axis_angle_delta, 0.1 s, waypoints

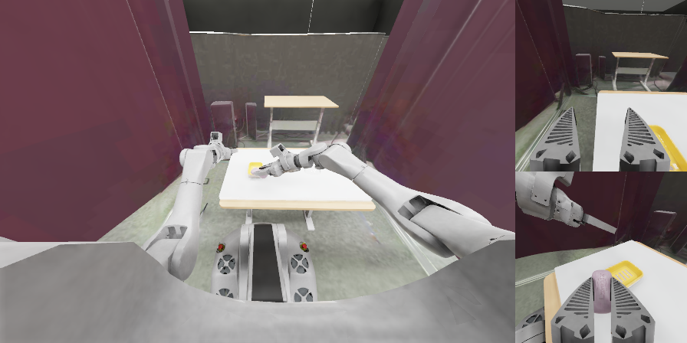R 376 17 93, 46 67 -58, 83 -56 2, 39. L 513 207 142, 89 -3 -45, -3 -100 2, 119. Camera -232 24 576, 78 0 -63, -1 -100 -1

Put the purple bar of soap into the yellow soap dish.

right position: 0.5 1.0 0.0; rotation: 0.11 0.05 -0.99 9.1; gripper: 3.1
left position: 0.0 0.0 0.0
